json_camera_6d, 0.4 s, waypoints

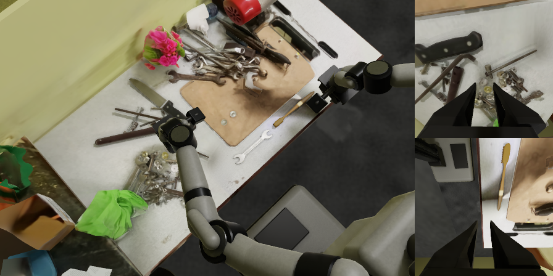R 364 -125 1197, 0 27 96, -66 -72 21, 24. L -104 11 1239, 1 28 96, 59 78 -23, 34. Camera 1238, 0 -28 -96
{"right": {"position": [0.364, -0.125, 1.197], "rotation": [-0.752, 0.634, -0.180, -0.659, -0.723, 0.207], "gripper": 0.024}, "left": {"position": [-0.104, 0.011, 1.239], "rotation": [0.808, -0.567, 0.160, 0.589, 0.775, -0.229], "gripper": 0.034}}

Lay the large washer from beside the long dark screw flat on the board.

{"right": {"position": [0.364, -0.125, 1.197], "rotation": [-0.752, 0.635, -0.179, -0.659, -0.725, 0.198], "gripper": 0.025}, "left": {"position": [-0.122, 0.022, 1.249], "rotation": [0.812, -0.561, 0.161, 0.583, 0.781, -0.225], "gripper": 0.035}}
